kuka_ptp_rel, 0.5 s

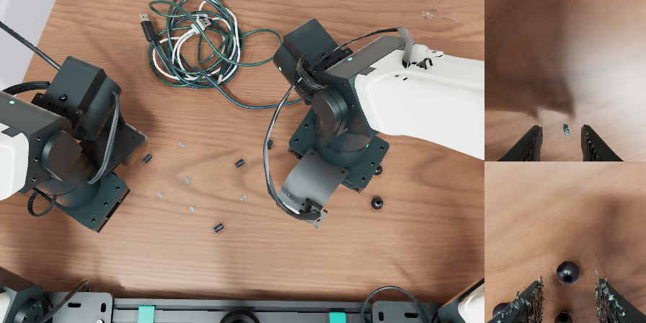R joints 36 95 47 -42 1 -113, 206 -111 32, -1 0 -100, 51 86 0, 34. L joints -23 74 29 -45 1 10, 153 192 30, 0 0 -100, -53 -85 0, 28. Camera -8 -9 685, 32 2 -95, 3 -100 -1

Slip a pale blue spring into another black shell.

R: GRIP(34.9)
L: PTP_REL {A1 0.04, A2 0.15, A3 -0.04, A4 0.13, A5 -0.01, A6 0.03}
